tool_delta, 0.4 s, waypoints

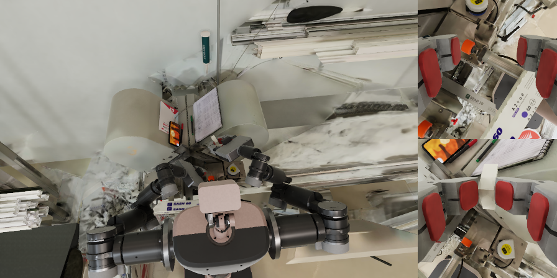R 6 1114 724, -41 68 61, 82 -1 57, 16. L -32 1259 578, 42 87 27, 53 1 -85, 84. Camera 1428, -2 83 56, 100 3 0

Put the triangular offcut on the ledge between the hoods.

R537469514500506501500 L466505492495494511501
